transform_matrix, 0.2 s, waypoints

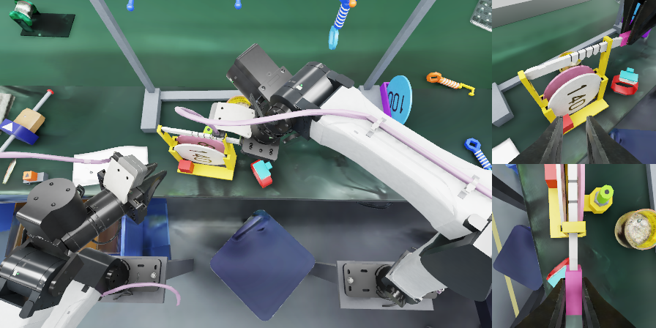R 271 9 178, 9 32 -94, 99 -17 3, 12. L 202 191 188, 71 -56 -43, -62 -78 -1, 20. Camera 55 3 715, 30 2 -95, 2 -100 -2
right matrix: 0.147 0.985 0.087 0.271 0.931 -0.168 0.324 0.009 0.334 0.034 -0.942 0.178; gripper: 0.012
left matrix: 0.332 -0.620 0.711 0.202 -0.270 -0.784 -0.558 0.191 0.904 -0.006 -0.428 0.188; gripper: 0.020

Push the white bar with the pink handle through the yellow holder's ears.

right matrix: 0.141 0.986 0.083 0.271 0.935 -0.161 0.317 0.011 0.327 0.033 -0.945 0.175; gripper: 0.000
left matrix: 0.333 -0.621 0.710 0.202 -0.271 -0.784 -0.558 0.191 0.903 -0.006 -0.430 0.188
